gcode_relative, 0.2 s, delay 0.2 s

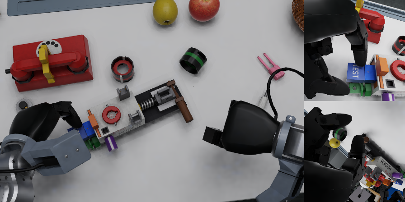R 221 -134 87, 35 0 -94, 12 99 4, 26, tips 4 66 127, 3 100 122, -41 42 60. L 247 165 62, -11 -47 -88, -98 20 2, 38, tips 4 -61 120, 0 -114 127, -40 -49 61. Camera 54 30 776, 34 -3 -94, -8 -100 0

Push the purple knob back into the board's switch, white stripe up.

T1 G91 G1 X0.0 Y0.0 Z0.0 A0.0 B0.0 C0.0 S32.5
T2 G91 G1 X-0.9 Y-1.0 Z-4.1 A-0.5 B0.4 C1.0 S42.5
